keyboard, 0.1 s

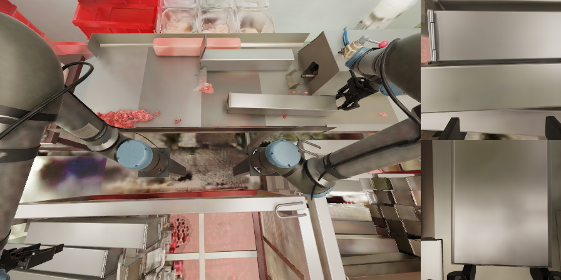R 728 691 435, -19 98 0, 3 0 100, 60. L -546 562 -211, 11 99 -1, -99 11 -3, 87. Camera 768, 1 95 30, 100 -1 0

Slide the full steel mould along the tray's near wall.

R> a2 w1 L> a30 f8 w1 q1 l4
